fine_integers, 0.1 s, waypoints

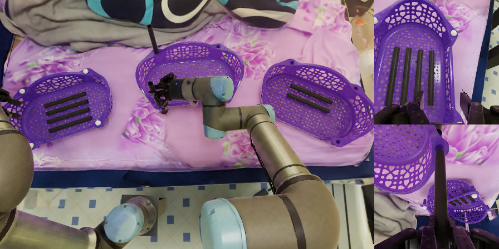R 475 162 245, 22 81 -55, -97 26 0, 21. L 389 681 239, -5 -45 -89, -92 -33 22, 57. Camera 121 1 1034, 27 3 -96, 2 -100 -3
47472,16161,24524,-13706,17877,7389,2059,38883,68133,23948,22549,-15013,2928,5663

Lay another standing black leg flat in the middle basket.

47976,15722,25708,-13719,17807,7398,43,38892,68132,23944,22507,-14893,2887,5619
